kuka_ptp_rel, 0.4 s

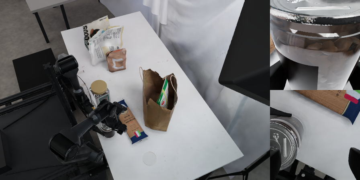R joints 31 63 -38 -1 66 0, 146 -217 147, 8 2 -100, 52 -86 2, 85. L joints -84 127 -43 -15 -57 3, 119 -157 38, 35 -86 -38, -93 -38 0, 74. Camera 23 -745 1217, 24 53 -81, 91 -41 0

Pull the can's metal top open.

R: PTP_REL {A1 5.69, A2 0.51, A3 -0.20, A4 -0.28, A5 0.00, A6 7.38}
R: GRIP(84.4)
L: GRIP(33.0)
